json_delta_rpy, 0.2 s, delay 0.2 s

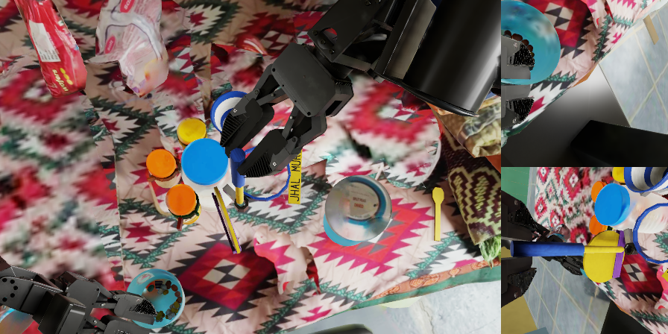R 369 -30 330, -26 69 -68, -94 -35 1, 19. L 216 175 67, -36 -61 -70, -82 57 -8, 7. Camera 158 6 865, 34 -8 -94, -23 -97 0

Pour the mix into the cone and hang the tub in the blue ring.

{"right": {"position": {"x": -0.1, "y": 0.1, "z": -4.4}, "rotation": {"roll": -0.4, "pitch": -0.5, "yaw": 0.5}, "grip": 0.00}, "left": {"grip": 0.00}}
